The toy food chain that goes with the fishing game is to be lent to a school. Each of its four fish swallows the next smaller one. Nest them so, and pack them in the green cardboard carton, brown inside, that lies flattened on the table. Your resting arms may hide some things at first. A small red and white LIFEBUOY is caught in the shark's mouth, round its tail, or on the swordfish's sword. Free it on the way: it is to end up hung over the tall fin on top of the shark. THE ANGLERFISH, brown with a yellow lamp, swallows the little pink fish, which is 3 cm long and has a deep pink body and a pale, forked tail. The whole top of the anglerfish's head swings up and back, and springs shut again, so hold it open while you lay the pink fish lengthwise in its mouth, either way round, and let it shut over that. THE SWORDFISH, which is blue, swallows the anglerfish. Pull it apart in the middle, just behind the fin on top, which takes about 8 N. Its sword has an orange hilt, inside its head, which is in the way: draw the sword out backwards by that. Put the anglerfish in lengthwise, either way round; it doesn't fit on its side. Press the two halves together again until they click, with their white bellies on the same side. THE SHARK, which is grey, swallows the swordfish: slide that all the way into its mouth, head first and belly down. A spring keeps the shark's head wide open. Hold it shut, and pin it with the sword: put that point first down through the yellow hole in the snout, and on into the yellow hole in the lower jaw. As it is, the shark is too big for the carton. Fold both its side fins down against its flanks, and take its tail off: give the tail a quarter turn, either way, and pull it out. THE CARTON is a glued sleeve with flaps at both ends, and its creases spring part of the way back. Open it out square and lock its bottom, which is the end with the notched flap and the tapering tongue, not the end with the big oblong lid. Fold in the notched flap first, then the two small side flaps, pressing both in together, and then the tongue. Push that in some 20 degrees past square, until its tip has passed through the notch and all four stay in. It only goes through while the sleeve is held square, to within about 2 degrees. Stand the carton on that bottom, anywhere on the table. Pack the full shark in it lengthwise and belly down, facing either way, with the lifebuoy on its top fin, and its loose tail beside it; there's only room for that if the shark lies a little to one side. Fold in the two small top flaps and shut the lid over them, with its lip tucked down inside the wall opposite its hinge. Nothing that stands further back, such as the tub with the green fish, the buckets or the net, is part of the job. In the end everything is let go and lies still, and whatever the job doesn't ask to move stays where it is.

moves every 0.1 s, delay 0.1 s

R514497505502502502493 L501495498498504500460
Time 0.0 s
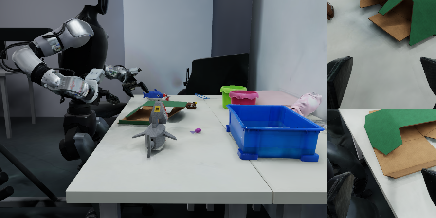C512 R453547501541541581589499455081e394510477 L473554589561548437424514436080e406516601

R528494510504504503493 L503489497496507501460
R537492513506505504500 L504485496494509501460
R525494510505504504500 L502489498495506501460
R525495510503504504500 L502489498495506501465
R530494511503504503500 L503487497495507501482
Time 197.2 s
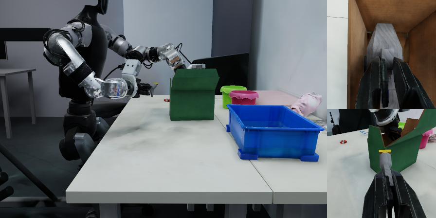C512 R489533498556509582583502444005e429502457 L534547537556583503506499400012e475507563

L497505499
L497505499
L498503500500500501514
L500502501500500500513
L499487501500500500510
L500470500
L499464498
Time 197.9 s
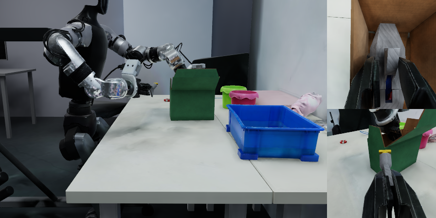C512 R489533498556509582583502444005e429502457 L534545538556583504506500400023e475506564

L499462497499504501500
L498461497499507501500
L498464497499508501500
L493485512499505500537
L488502525500503499537
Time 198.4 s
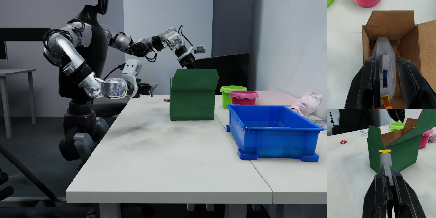C512 R489533498556509582583502444005e429502457 L535529538557582500500500400030e477500565

L487507533499503496523
L492499520499503496505
R502491512498501496496 L492499519499503496500
R504482523497502492496 L489504524499502496500
R504475532496501489496 L486509534499501496500
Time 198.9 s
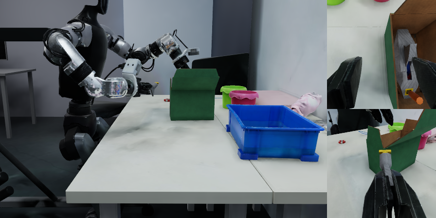C512 R489533498557509582582501443005e429501457 L531532549559581499498500400060e474509572

R502483523498501493496 L491503520499502496500
R505482523497501493496 L491502520499502496500e489507525
R509480525497502493496 L489506525499501497500e485508531
R511475531497502491496 L485510531498501497500
R507484522498501495496 L489505513497503498500
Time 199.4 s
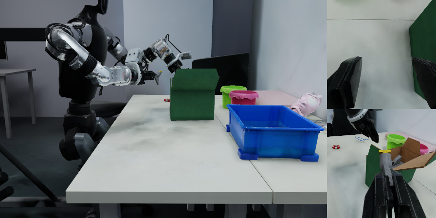C512 R493523510560506579579486441005e431498456 L525537565562578501500502400060e467516586

R510485521498502497496 L491503518497502497500
R515483523497504498496 L489506525498501497500
R519479528497505497496 L485510536499499497500
R511488519498504499496 L491504524499499497500e480500523
R513493516497506502496 L491504523499499496500e478497523
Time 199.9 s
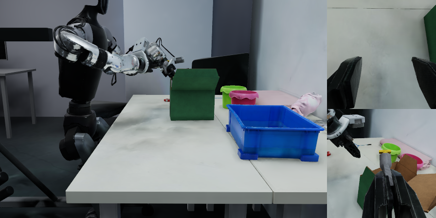C512 R500515520564505576575478438005e437499457 L519541576564577499498499400060e458518595

R518493516496508505496 L489507526498499496500
R523490521495509507496 L485511534499499497500
R513499513496506507496 L493503525499498496500
R510505508496506509496 L493502525499498496500
R512505506496508509496 L490505530499497496500
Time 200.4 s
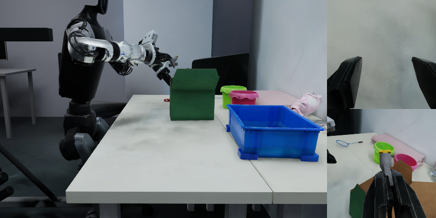C512 R507511526572513568569477432005e446501459 L514545587566575498499498400060e447517604

R515501509496509510496 L486509540500496496500
R508504506497506508496 L493503527500497496500
R507506504497506508496 L493502528501497496500
R510506502496507509496 L490504532501496496500
R512504504495508510496 L484509542501495496500
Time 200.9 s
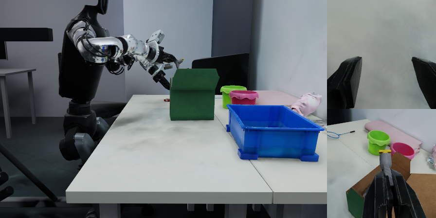C512 R512512529576525559564480426005e453501463 L509550598568573499502496400060e437516609

R508505501496506508496 L492502530501496496500
R507506501497506508496 L492503532502496497500
R508505501497507508496 L489506535502495497500
R510504503496508509496 L483511544502493497500
R507504502497506507496 L489505533502495497500
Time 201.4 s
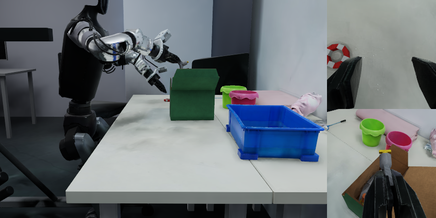C512 R516513529578538549558483420005e460500467 L503554610570571502506496400060e428513611

R507505500497506507496 L489504533503495497500
R507505500496507508496 L486507537503494497500
R508504502496507509496 L483510542504493498500
R506503501497506507496 L487507533503494498500
R507507499496507510496 L491502522502496499500
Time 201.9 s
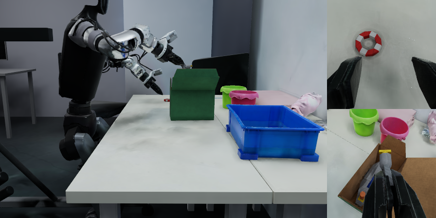C512 R519516529577550539552485416005e466498473 L498558623573568507512498401060e423513611

R509507500494510512496 L494500513502497500500
R511510500493512515496 L494500509502497501500
R510512498493512516496 L495499509502498501500
R507508497495508511496e510507522 L495499508
R506504498496507509496 L495499508
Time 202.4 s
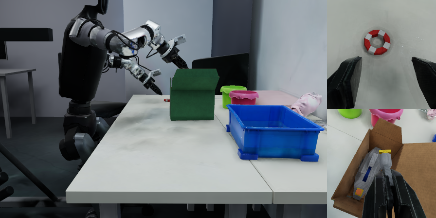C512 R522520529572566523542485410005e472496480 L498558625574567509513498401060e422513611

R507502496496508508496 L496499507
R506502501497507509496 L498500505
R505500496497505505496 L498500503
R505499496497504504496
R504498501498503504496
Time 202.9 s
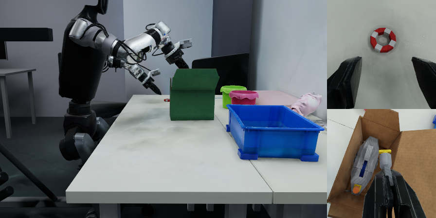C512 R524525527563577510533485407005e475501492 L496558627573568511515500401060e422512611

R504499503498504505496
R503500502498504505496
R503500502497503505496
R502498504498501503496
R501496505
